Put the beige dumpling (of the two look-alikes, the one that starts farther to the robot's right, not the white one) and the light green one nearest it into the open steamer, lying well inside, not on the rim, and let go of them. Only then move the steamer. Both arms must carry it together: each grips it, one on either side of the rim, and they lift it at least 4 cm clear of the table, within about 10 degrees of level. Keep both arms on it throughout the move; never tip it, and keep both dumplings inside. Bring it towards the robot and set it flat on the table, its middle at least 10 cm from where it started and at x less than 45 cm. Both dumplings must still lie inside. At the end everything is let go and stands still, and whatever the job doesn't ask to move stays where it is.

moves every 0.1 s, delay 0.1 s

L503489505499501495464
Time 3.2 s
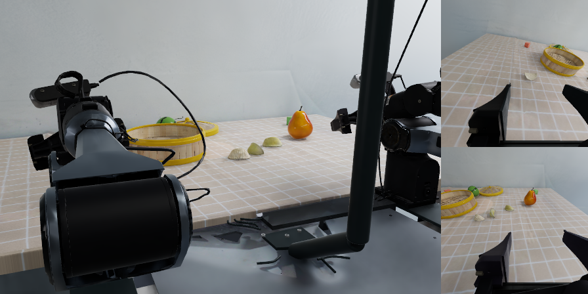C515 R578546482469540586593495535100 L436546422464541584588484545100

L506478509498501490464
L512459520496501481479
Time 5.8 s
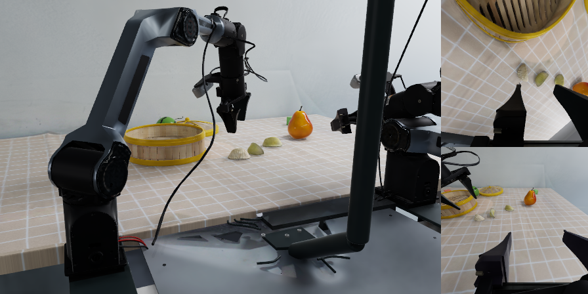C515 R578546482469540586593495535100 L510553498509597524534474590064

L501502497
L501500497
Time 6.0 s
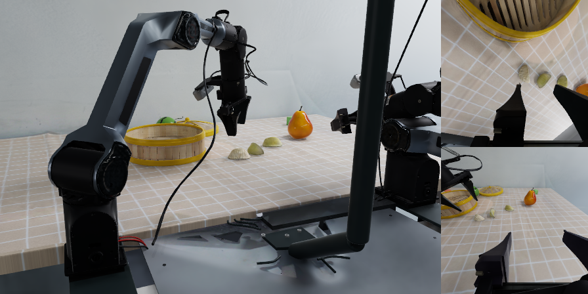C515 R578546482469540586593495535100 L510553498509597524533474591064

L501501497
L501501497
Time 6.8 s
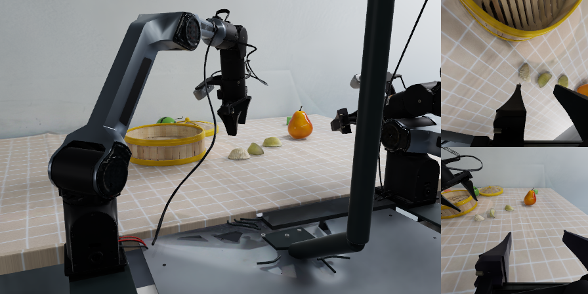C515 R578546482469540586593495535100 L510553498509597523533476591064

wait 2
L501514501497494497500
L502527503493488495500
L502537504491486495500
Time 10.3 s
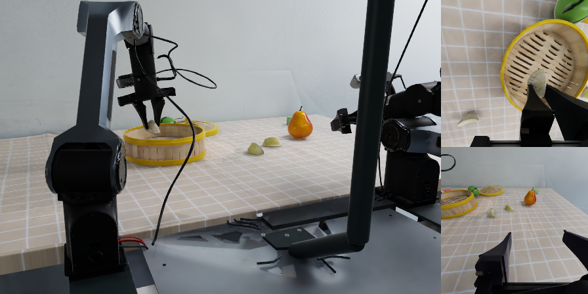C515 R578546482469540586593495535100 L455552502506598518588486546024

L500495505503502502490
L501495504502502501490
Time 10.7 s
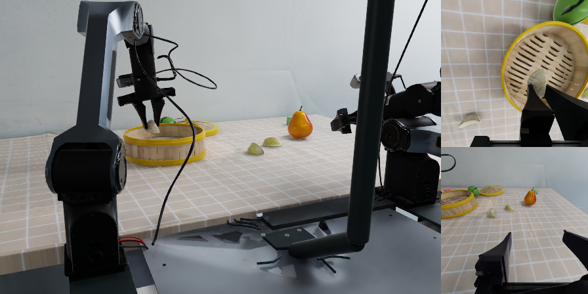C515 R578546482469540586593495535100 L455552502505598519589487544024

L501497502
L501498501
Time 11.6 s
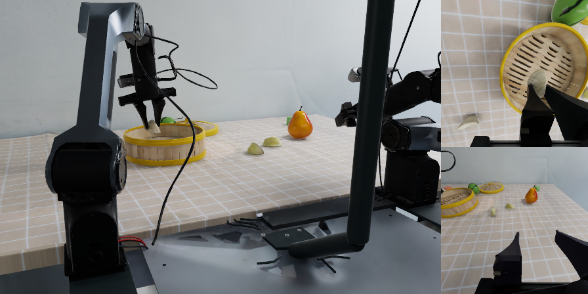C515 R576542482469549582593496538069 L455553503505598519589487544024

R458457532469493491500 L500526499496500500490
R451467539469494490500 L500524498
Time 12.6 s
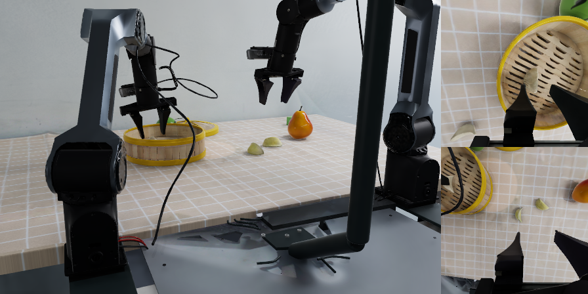C515 R532540510487598518584502554067 L455557504505598518589487544049

R472543506488498491500 L459466485506498506500
R485536502492500494500 L440485482504497508500
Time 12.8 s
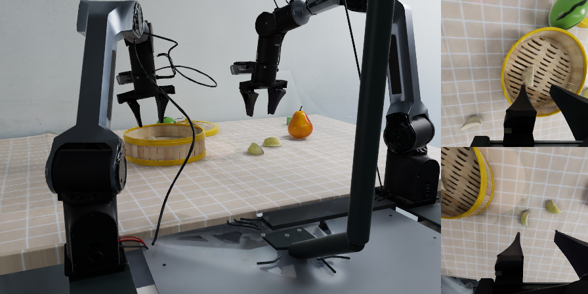C515 R524551512494600506583501556067 L451547503503597524590487543049

R494520500496501497500 L449510485501497507500
R497508501 L466523490500498504500
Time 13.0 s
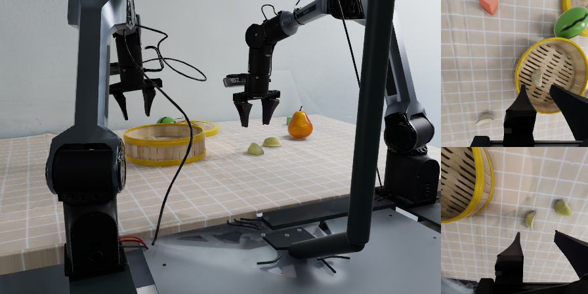C515 R523555512497600503583501556067 L440547500498597525589490545049

R497501502 L484518495
R497499502 L495509497
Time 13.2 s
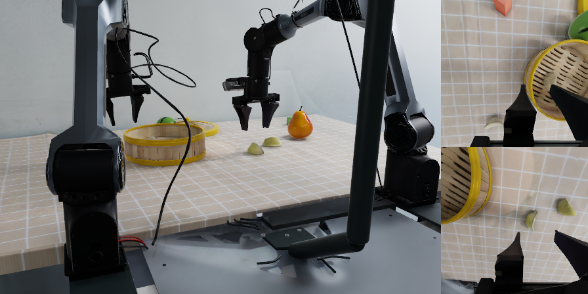C515 R523556512498600502583501556067 L437550499497597525589491545049

R498499502 L498503498
R498500502 L499502498
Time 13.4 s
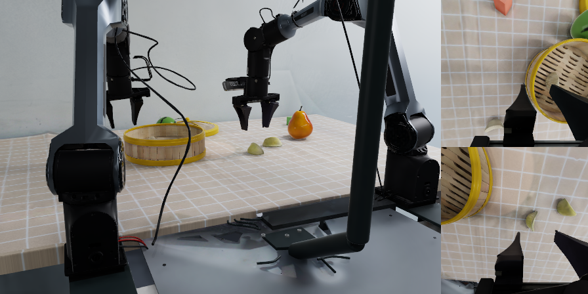C515 R523556512497600503583501556067 L437551499497597525589492545049

R498500501 L499502497
L499502497
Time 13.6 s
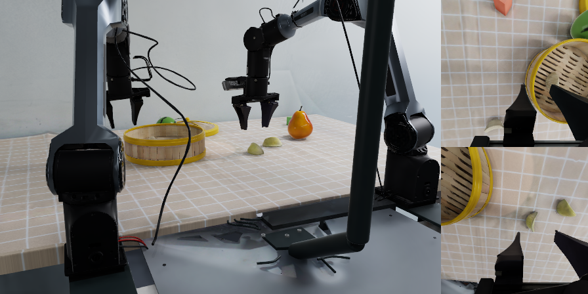C515 R523555512497600503583501556067 L437551499497597525589492545049

L499502498
hold
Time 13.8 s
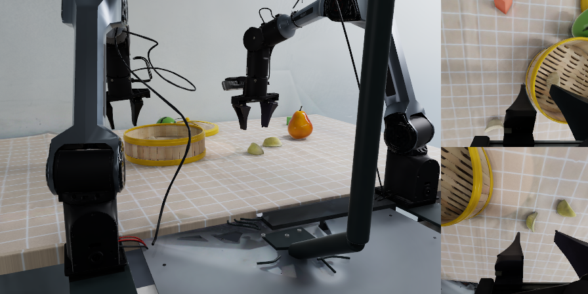C515 R523555512497600503583501556067 L437552499497597525589492545049

hold
hold
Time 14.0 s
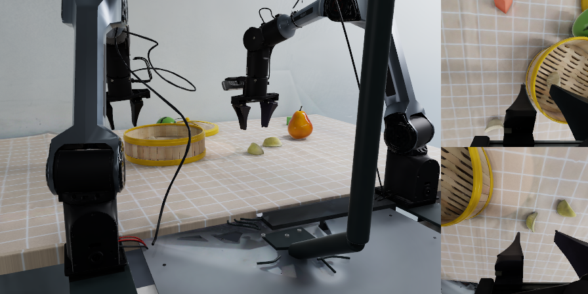C515 R522555512497600503583501556067 L437552499497597524589492545049

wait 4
R501513501499500499500
R501526502498500498500
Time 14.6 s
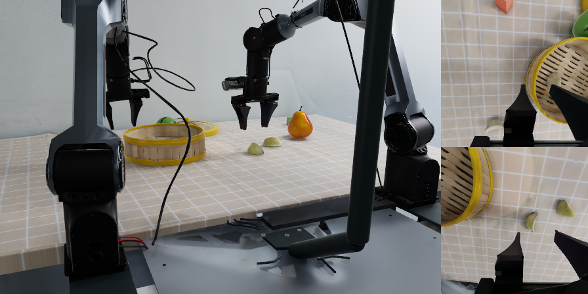C515 R522556512497600503583501556067 L437552499497597525589492545049

R500536502497500497500
R500540502497500498500
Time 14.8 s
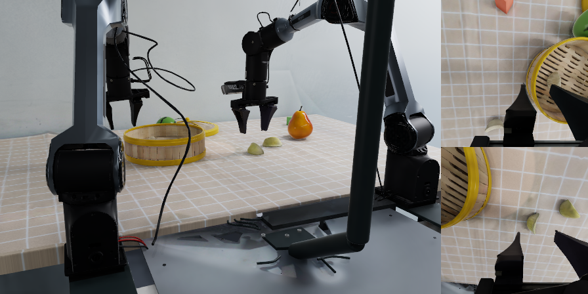C515 R522560513498600501583501556067 L437552499497597525589492545049

R501536501
R502532501
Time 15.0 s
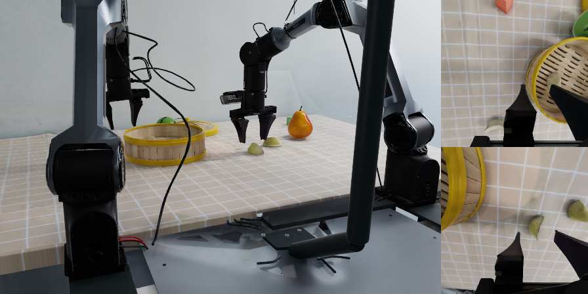C515 R522566512500600499583500556067 L437552499497597525589492545049

R502520502501500500460
R502510502501500500460
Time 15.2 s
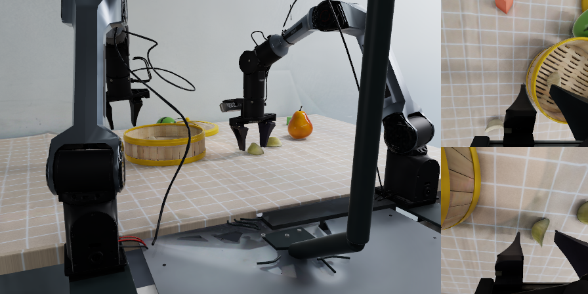C515 R522571512500600499583501556052 L437552499497597525589492545049

R503504501501500500460
R503503501500500500467
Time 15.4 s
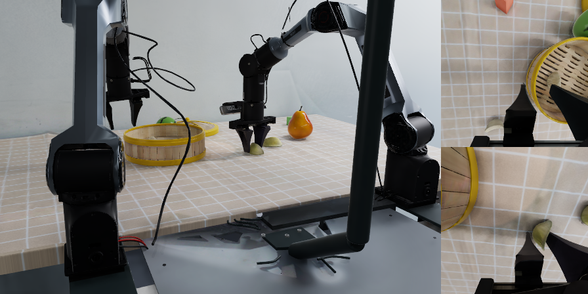C515 R522572512500600499583501556029 L437552499497597525589492545049

R503503500500500500478
R503502501500500500479
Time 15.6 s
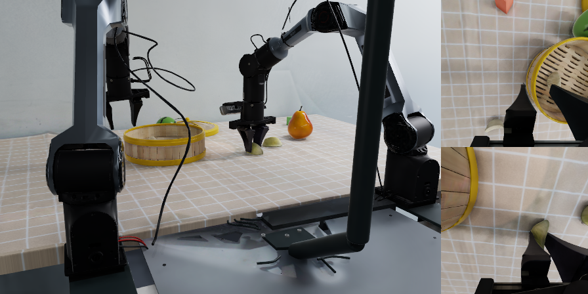C515 R522572512500600499583501555022 L437552499497597525589492545049

R503502501500500500479
R502502500500500500480
R502489500
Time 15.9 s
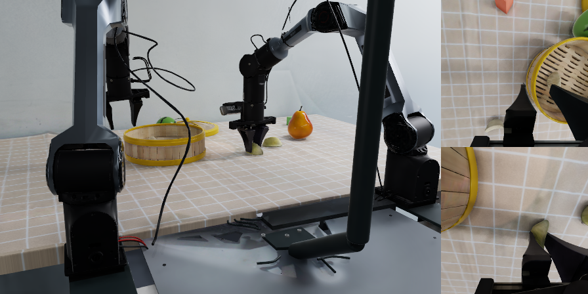C515 R522572512500600499583501555022 L437552499497597525589492545049

R501477500
R495456500502500502490
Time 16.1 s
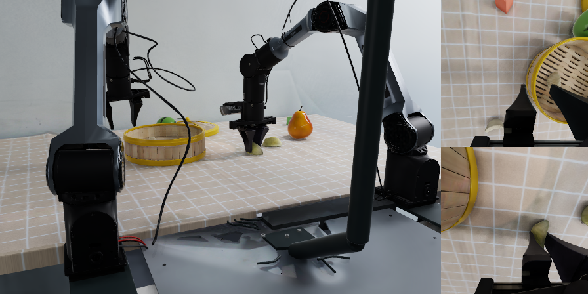C515 R522571513500600499583501555021 L437552499497597525589492545049

R486436501506499505490
R468430501509498510490
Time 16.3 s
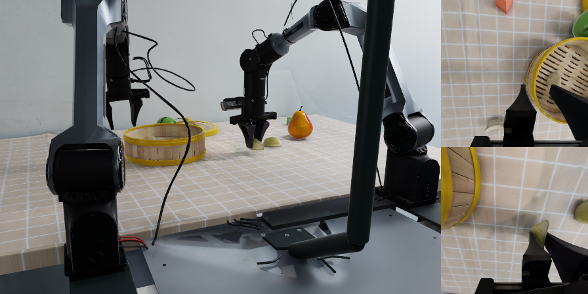C515 R522566513499600500583501555021 L437552499497597525589492545049

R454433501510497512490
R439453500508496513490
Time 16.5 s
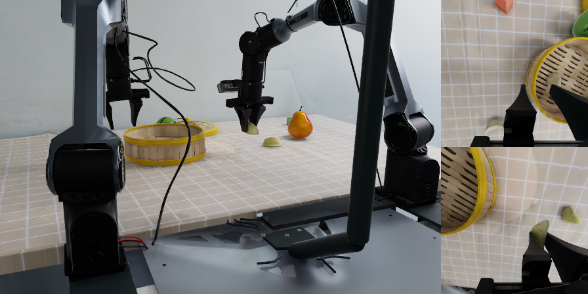C515 R514553515491599507582503557021 L437552499497597525589492545049

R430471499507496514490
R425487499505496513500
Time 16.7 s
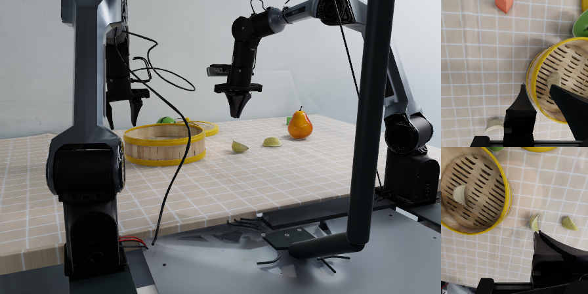C515 R507548515485598511581506558002 L437552499497597525589492545049

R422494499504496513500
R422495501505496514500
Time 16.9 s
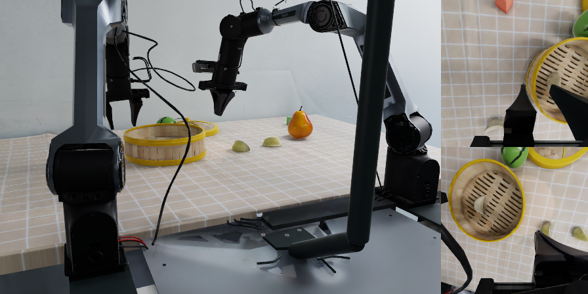C515 R495547516479597513579509560000 L437552499497597525589492545049

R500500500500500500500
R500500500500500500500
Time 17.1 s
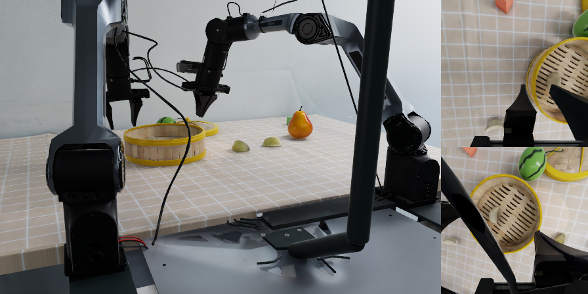C515 R484548515473595514577513562000 L437552499497597525589492545049

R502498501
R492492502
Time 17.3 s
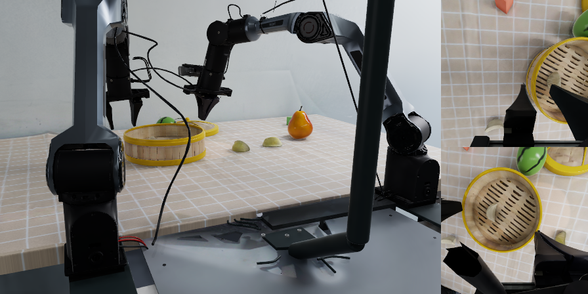C515 R487550515475596513578512561000 L437552499497597525589492545049

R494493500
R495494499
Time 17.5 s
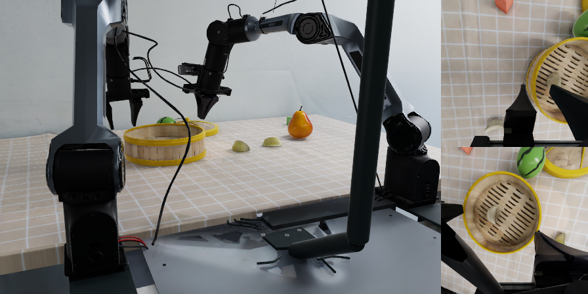C515 R486549516474596513578513561000 L437552499497597525589492545049

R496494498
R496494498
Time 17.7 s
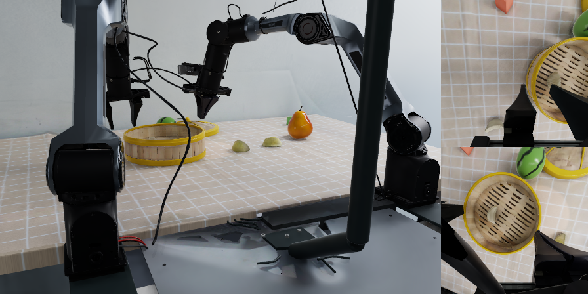C515 R486549516474596513578513561000 L437552499497597525589492545049

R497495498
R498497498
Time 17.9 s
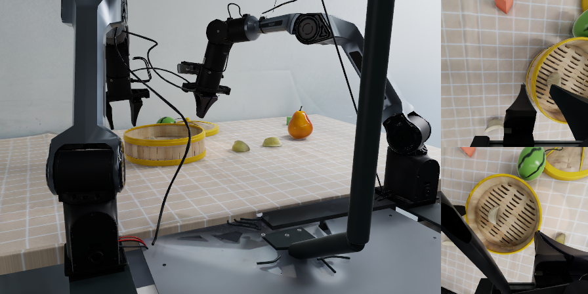C515 R485548516473595514578513561000 L437552499497597525589492545049

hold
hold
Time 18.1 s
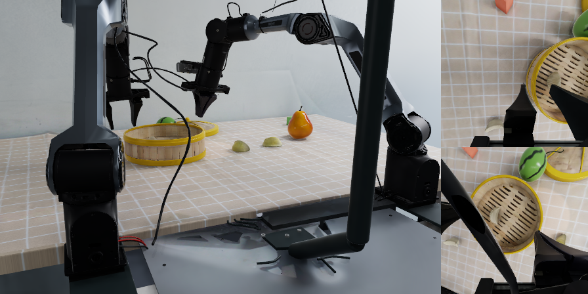C515 R485548516473595514578513561000 L437552499497597525589492545049

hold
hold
